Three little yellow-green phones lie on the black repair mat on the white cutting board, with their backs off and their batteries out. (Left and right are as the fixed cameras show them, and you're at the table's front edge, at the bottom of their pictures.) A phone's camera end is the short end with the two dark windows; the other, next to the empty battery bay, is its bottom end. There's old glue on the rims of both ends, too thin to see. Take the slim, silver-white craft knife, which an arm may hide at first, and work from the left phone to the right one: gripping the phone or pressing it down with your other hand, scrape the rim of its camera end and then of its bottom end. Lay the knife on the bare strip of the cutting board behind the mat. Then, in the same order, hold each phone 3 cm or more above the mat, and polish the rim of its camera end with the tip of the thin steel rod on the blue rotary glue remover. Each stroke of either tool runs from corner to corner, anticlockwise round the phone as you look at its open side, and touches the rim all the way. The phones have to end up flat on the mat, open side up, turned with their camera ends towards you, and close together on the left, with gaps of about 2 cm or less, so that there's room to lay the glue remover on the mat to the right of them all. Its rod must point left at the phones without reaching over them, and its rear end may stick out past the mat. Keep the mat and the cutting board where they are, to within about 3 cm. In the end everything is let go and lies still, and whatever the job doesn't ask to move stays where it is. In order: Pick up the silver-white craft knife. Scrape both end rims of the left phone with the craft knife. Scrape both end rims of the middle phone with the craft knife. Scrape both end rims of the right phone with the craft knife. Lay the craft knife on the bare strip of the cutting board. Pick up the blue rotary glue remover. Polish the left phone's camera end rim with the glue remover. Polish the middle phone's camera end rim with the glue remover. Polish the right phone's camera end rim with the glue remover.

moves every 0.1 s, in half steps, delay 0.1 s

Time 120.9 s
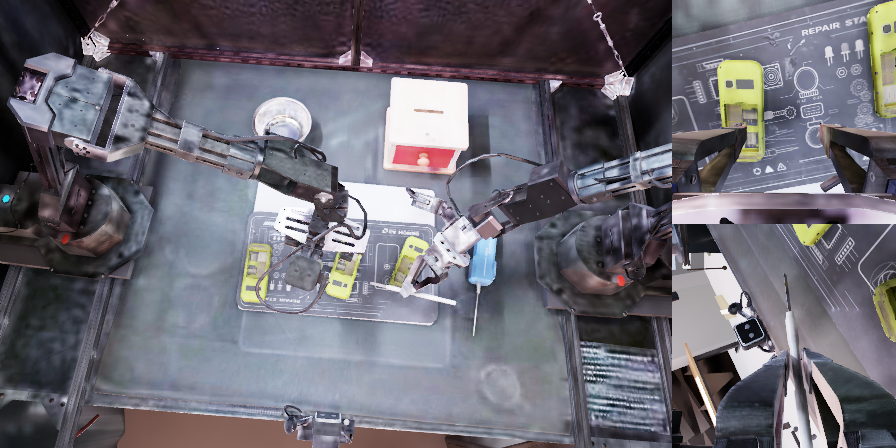C568 R530695296429556457547583530007 L497704317497599488596500473063

L548524503
L542524501
L538520503
L526518500
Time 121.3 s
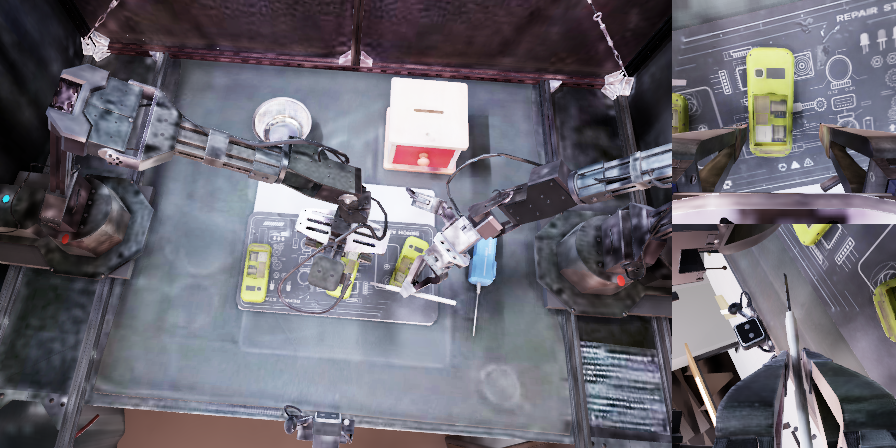C568 R530695296429556457547583530007 L505706318496599488596500473063

L514516501
L506518500
L500520498
L498524500
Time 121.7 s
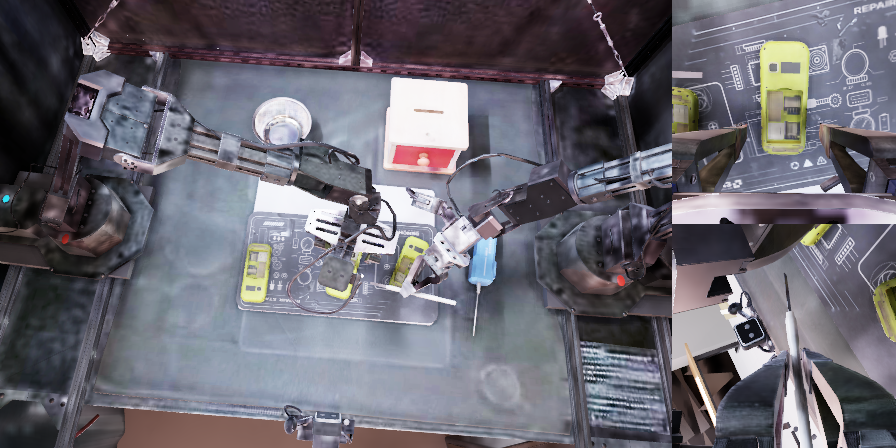C568 R530695296429556457547583530007 L508707318496599488596500473063

L498528500
L496530500
L494530500
L492528499
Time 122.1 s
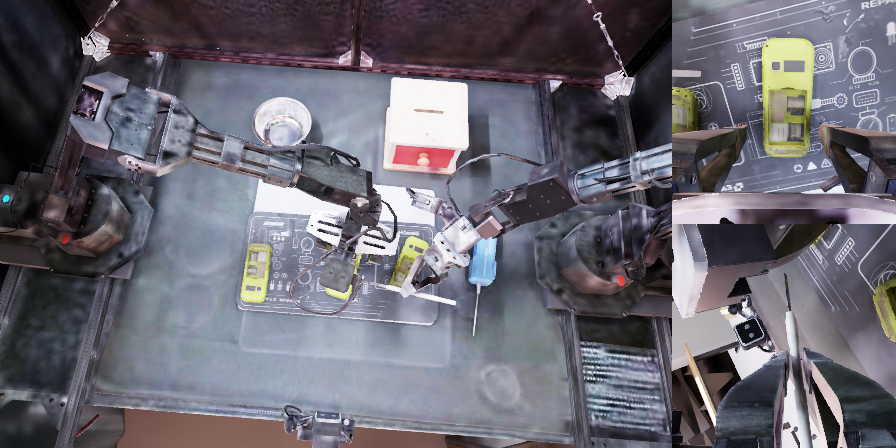C568 R530695296429556457547583530007 L509709318497599488596499473063

L490526499
L488522499
L488520499
L488520499
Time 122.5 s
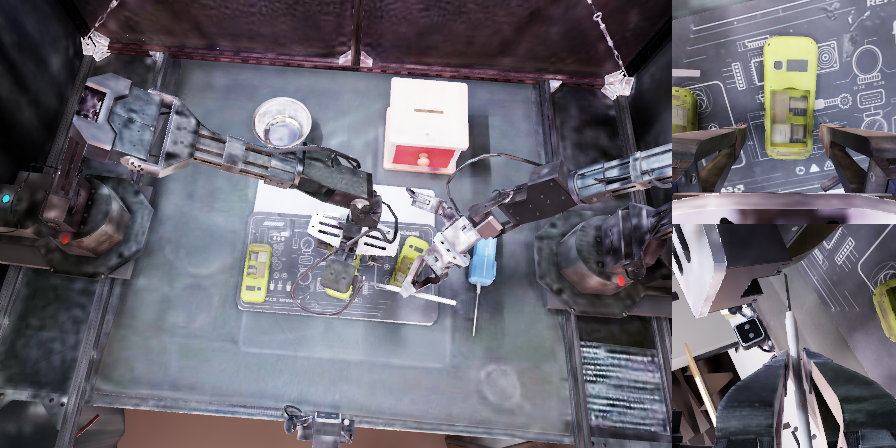C568 R530695296429556457547583530007 L509710318497599488596499473063

L488520499
L488518499
L490514499
L494510498
L496504500
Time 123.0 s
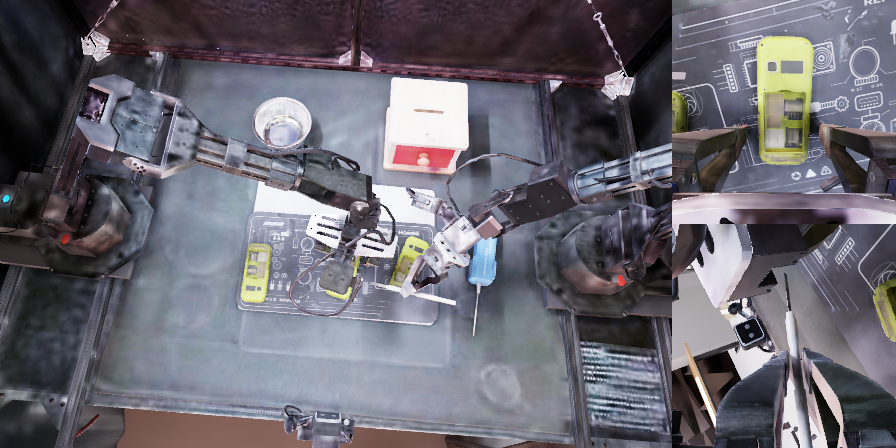C568 R530695296429556457547583530007 L508712318495599488596501473063

hold
hold
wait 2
L500500500500500500460
L502500500500502500460
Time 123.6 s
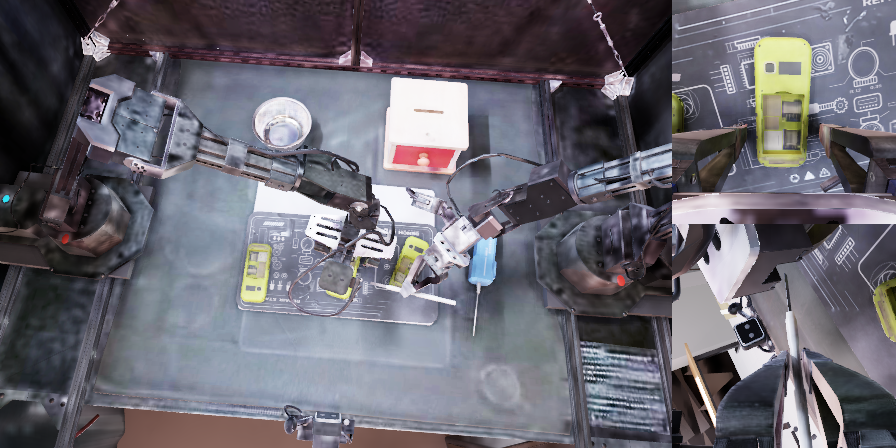C568 R530695296429556457547583530007 L507713318495599488596502473050

L502498500500502500460
L500500500500500500460
L502500500500500498460
L502498500500500500460
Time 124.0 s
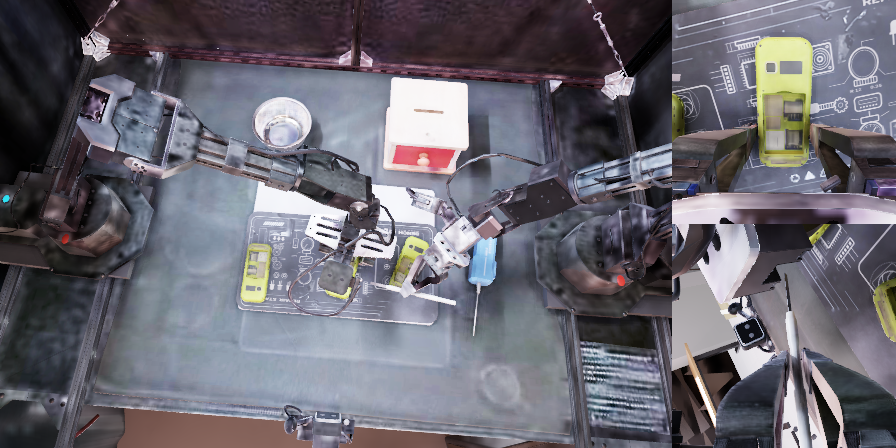C568 R530695296429556457547583530007 L507713318495599488596501473046

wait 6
L502490500
L500484500
L496474498502484498490
L494466498504466498490
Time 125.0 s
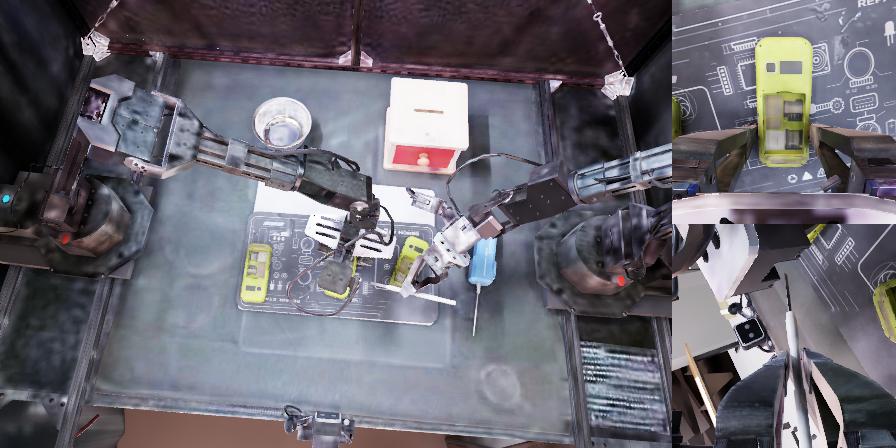C568 R530695296429556457547583530007 L507712318494599488596503474046

L480468495508436497490
L465474492510414497490
R496502502 L457480487510400495490
R494504502 L455484485508392493490
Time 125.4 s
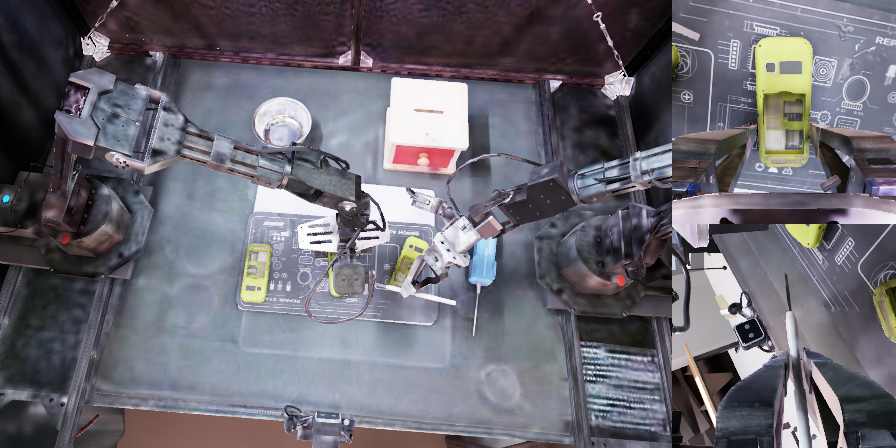C568 R530695296429556457547583530007 L503710318497600491598505520046

R471516516500504498494 L451486485505390492490
R450528529500506494494 L453488487503390490490
R434532538500508494494 L453490489501390490490
R429534543500510496494 L453492489499392488490
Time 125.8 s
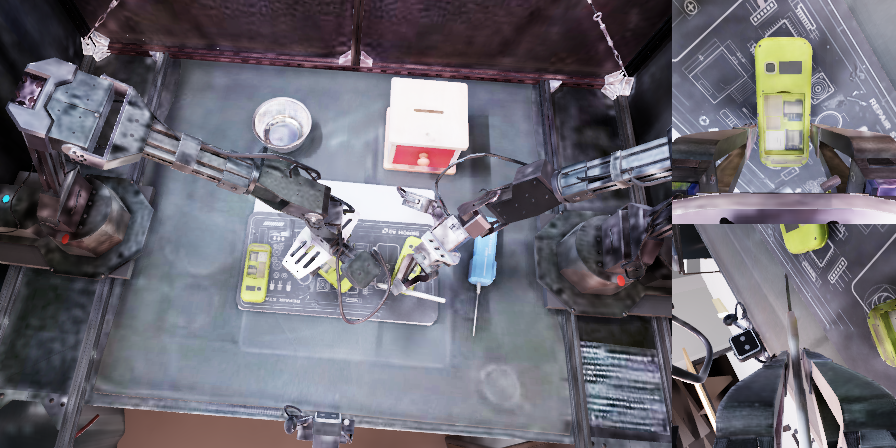C568 R525699299430558458550582529007 L494709317504600496559501581046

R448526532500508496494 L459496491497410488490
R465512520 L467496490495430488490
R481502511 L480498493497458492490
R488500507 L488502495500480496490
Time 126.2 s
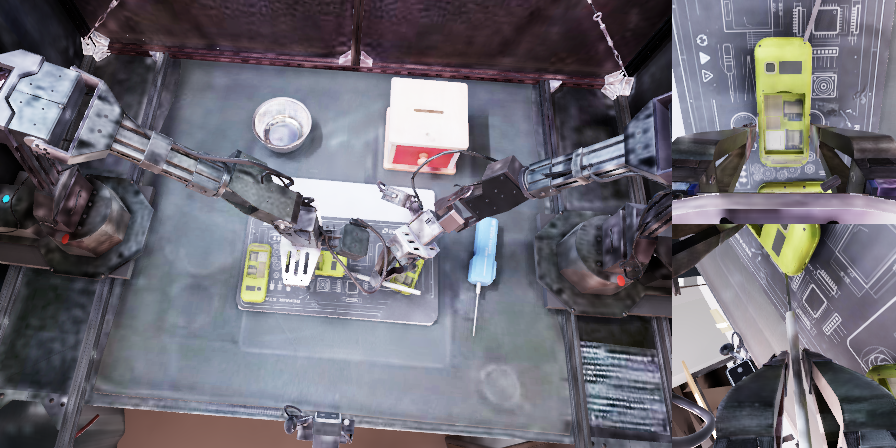C568 R518703303430559460553580527007 L488710315510599498506501600046

R494498504 L494506496500496496490
R494496504 L496514496
R494496504 L500512496
R494494504 L498514498
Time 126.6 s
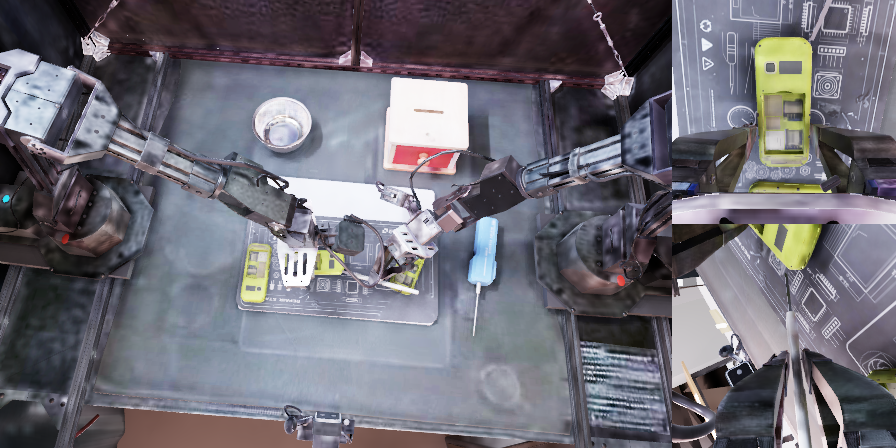C568 R517704303430560460553580527007 L487711315512599498500502600046

R494496502 L496512498
R496496502 L494510498
L494508498
L494508498
